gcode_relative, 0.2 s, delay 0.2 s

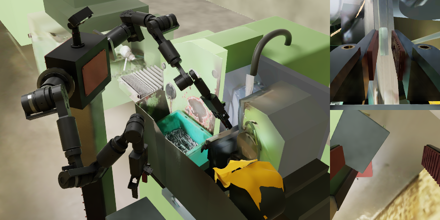R 443 -438 269, -1 0 -100, -2 -100 0, 86. L 691 146 260, 50 19 -84, 74 -60 30, 16. Camera 913 -1408 1408, -29 77 -56, 94 35 0

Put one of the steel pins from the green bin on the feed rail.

T2 G91 G1 X-3.0 Y-1.9 Z5.4 A-0.1 B0.0 C0.0 S14.6
